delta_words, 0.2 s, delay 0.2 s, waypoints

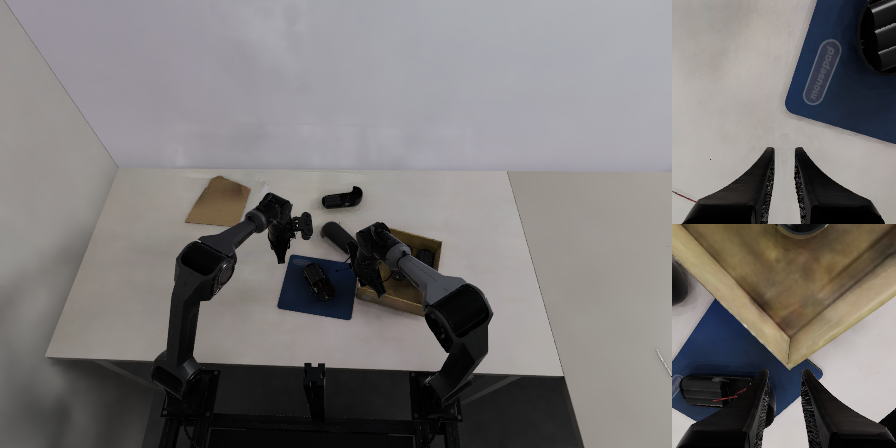R 91 940 433, -4 100 3, 50 5 -87, 23. L -141 1001 559, -4 100 1, 13 2 -99, 14. Camera 1053, 2 84 54, 100 -2 0

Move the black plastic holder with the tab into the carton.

R left 78 down 26 near 24 tipnear 2 ccw 15 tipright 3 open 1 L left 60 away 60 tipaway 2 ccw 39 tipright 4 open 5
